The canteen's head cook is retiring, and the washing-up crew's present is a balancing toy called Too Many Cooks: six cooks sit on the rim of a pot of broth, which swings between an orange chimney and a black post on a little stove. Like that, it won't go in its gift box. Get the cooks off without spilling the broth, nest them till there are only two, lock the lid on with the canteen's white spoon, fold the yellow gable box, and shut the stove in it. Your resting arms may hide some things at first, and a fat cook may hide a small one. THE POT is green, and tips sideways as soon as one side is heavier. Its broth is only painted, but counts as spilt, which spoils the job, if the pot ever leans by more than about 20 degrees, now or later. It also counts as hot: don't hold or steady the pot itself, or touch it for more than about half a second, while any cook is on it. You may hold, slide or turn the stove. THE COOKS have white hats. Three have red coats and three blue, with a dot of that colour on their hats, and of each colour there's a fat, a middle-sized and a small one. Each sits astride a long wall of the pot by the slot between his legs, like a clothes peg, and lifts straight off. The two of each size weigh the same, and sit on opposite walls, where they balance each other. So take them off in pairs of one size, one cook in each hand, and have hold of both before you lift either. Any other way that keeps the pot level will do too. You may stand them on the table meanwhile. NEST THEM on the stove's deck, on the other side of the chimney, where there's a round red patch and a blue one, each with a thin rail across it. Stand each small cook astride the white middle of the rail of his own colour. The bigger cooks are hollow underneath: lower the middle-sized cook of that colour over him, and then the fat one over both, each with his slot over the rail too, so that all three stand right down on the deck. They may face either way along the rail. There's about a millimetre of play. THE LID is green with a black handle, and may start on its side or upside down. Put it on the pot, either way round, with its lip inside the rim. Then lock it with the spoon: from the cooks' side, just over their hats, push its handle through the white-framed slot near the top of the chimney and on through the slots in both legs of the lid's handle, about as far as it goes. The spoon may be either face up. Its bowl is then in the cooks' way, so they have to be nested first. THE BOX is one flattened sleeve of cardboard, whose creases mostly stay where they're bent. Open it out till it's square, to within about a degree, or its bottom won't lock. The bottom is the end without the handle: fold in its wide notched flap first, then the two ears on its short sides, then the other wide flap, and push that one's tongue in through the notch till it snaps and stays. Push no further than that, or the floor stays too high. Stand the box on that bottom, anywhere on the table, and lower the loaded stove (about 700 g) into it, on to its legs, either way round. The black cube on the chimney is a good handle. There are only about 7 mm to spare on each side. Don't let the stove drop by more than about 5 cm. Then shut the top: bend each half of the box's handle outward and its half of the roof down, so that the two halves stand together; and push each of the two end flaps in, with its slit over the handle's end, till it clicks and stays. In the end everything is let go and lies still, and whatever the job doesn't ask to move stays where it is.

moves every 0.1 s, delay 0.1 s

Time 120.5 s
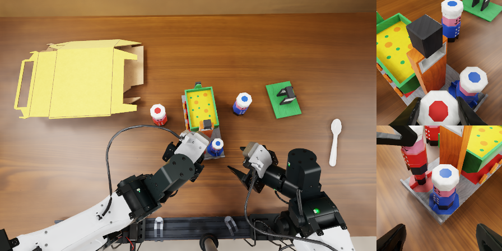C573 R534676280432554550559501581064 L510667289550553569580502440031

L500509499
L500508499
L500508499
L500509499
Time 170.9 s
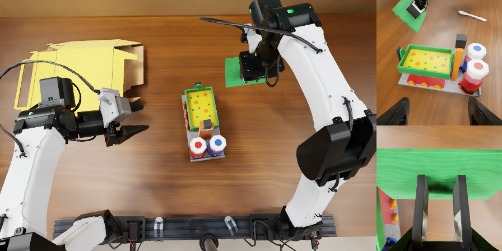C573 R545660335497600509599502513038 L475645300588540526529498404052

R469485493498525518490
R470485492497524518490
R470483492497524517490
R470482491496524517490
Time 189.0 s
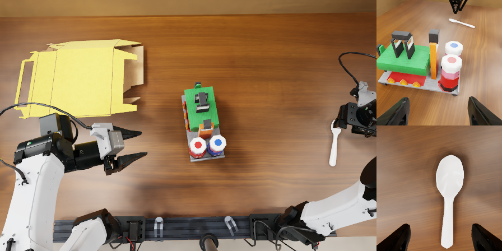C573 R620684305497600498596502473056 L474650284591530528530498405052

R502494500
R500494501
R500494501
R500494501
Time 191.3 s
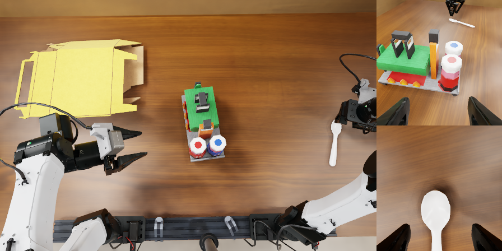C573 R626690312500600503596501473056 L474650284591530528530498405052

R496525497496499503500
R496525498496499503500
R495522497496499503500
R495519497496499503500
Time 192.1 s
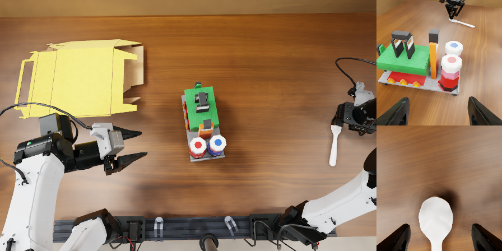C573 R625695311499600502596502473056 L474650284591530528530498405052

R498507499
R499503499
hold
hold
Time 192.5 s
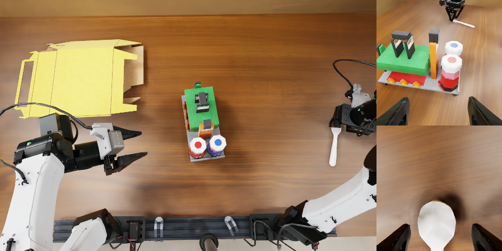C573 R625697311497600500596502474056 L474650284591530528530498405052

hold
R500502500
R499503501
R498504501
R497505501
R497505501500499500500
R497506501
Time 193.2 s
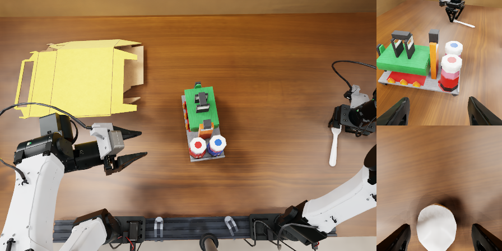C573 R625699311498600500596502474056 L474650284591530528530498405052

R497505501
R497505502
R500500500
R500500500500500500500
R500499500
R500498500
R499497500
R499496500
R499495500
R499495500
R499493500
R499493500
R499492501
R500491502
R500490502
R500490502
R500490502501500499464
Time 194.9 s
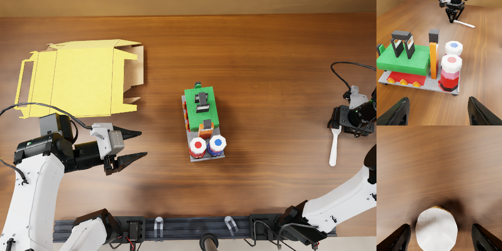C573 R624700310497600499596503474056 L474650284591530528530498405052

R501490504502500499464
R501490504502500499482
R501490504502500499488
R502490505502500498488
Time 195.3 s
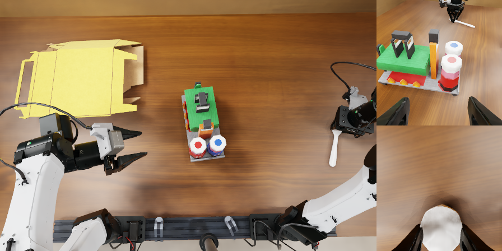C573 R624700310496600499596503474033 L474650284591530528530498405052

R503490506502500498488
R505484509504500497490
R508478513505500496490
R504480508503500498490
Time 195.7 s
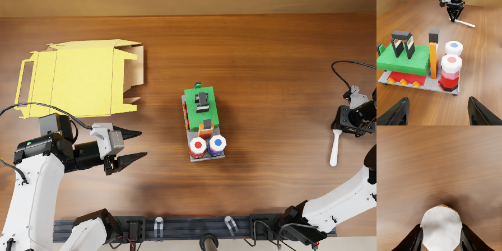C573 R625697311497600500596503474033 L474650284591530528530498405052

R500486501
R498493499501481499490
R498496499501463499490
R497498499500447499490
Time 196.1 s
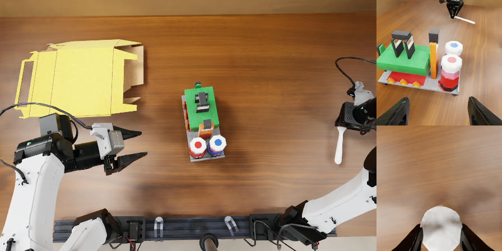C573 R625694311498600501598502481033 L474650284591530528530498405052

R498498499501439499490
R499498501502435499490
R499498502502433498490
R500498502502433499490
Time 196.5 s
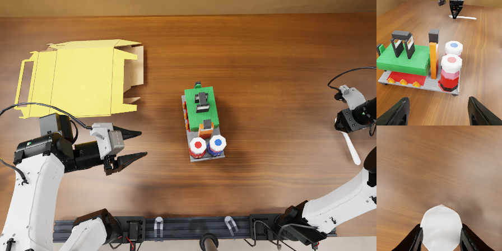C573 R625694310497600500593502536033 L474650284591530528530498405052

R500498502502432499490
R502497506503451498490
R504497508504469498490
R501505504502484500490
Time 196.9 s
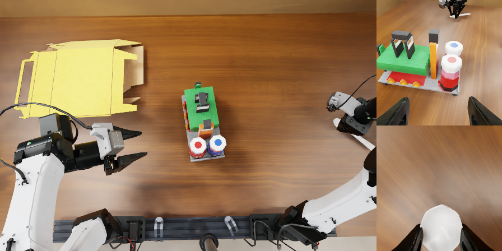C573 R626694310498600501556501583033 L474650284591530528530498405052

R497513500500492501490
R497513499500496501526
R495512496498498502526
R493512494497498503516
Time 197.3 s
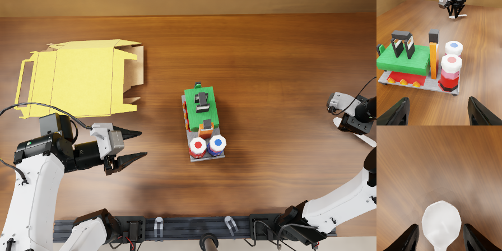C573 R627694312499600503552498586049 L474650284591530528530498405052

R493512494497499503500
R493512494497499503500
R493512494497499503500
R494511495498499503500
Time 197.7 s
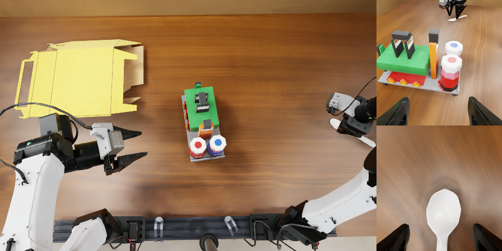C573 R626694311499600502551499586058 L474650284591530528530498405052

R495509497498499502500
R498499500500499501500
R501489503
R501478503
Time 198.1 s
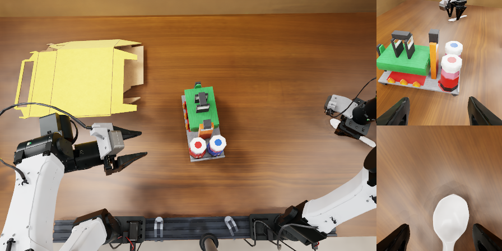C573 R625695310497600501550501586058 L474650284591530528530498405052

R504468505
R506463508504500497500
R505460507504500497500
R505466507504521497500
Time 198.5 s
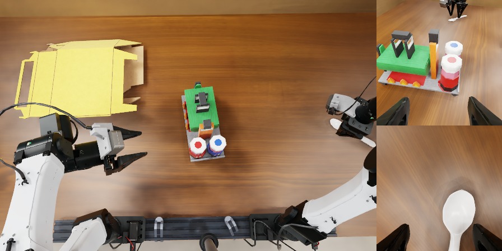C573 R624691308493600496550507586058 L474650284591530528530498405052

R507471510504542495500
R507476510503560495500
R506478508502569496500
R507478508502573496500
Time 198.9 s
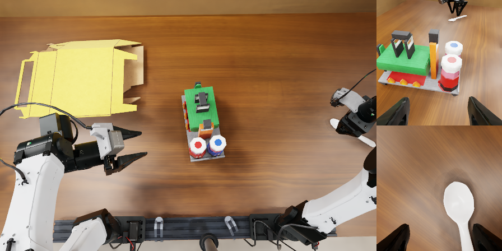C573 R623689309493600497582507557058 L474650284591530528530498405052

R507478508502575496500
R507478508502576495500
R507478508502577495500
R508479507502577495500
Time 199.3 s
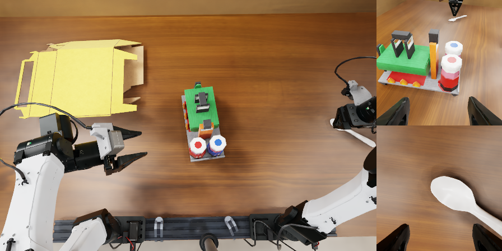C573 R623689309493600496599506490058 L474650284591530528530498405052

R508479507502577495500
R507479506501578495500
R507478506501578495500
R508478506501578495500
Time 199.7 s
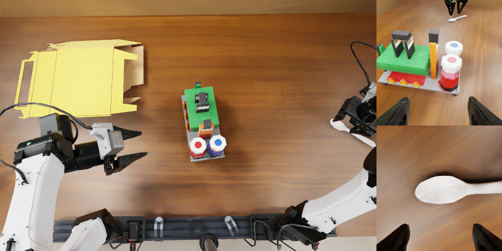C573 R623689310493600496568502427058 L474650284591530528530498405052

R508479506501577495500
R509479506501577494500
R509479507501577494500
R509478506501577495500
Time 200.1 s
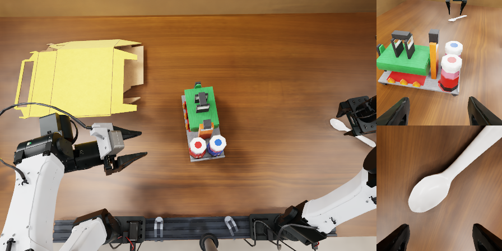C573 R623689310493600496511497401058 L474650284591530528530498405052

R508478507501577495500
R510473508502557491500
R512468509502536487500
R507468511500516483500
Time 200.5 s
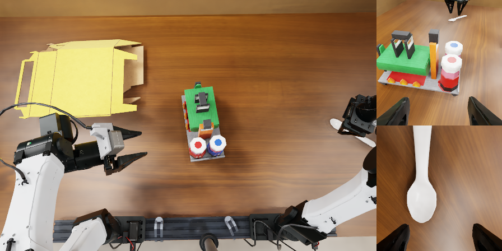C573 R623688311493600495447492416058 L474650284591530528530498405052

R505470511498505482500
R504473509497501482500
R507476507498500483500
R509477505498500484500
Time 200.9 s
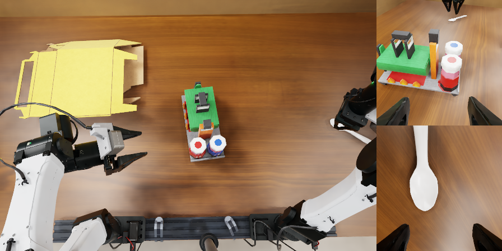C573 R620686313502599490447493416058 L474650284591530528530498405052

R508477505498499484500
R507477506498498485500
R507478507499498485500
R511479506501500487500
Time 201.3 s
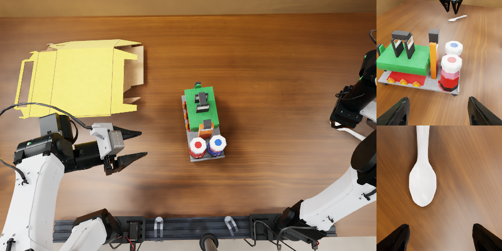C573 R617685314511598485451492413058 L474650284591530528530498405052

R513480504502502489500
R514481503502503491500
R513481504503503492500
R512481505503503492500
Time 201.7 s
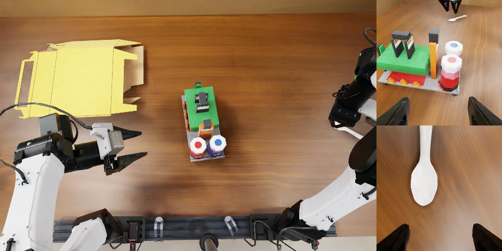C573 R618684314514598484452492413058 L474650284591530528530498405052

R511482505503502493500
R509485503503502494500
R506489501502501496500
R504491501502501497500
